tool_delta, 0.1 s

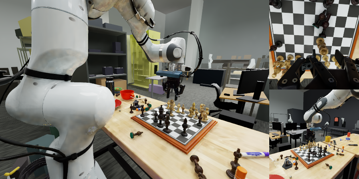R 233 227 661, -1 100 0, -65 0 76, 52. Camera 370, 0 25 97, 100 0 0

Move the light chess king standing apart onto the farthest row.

R497499515500500498501
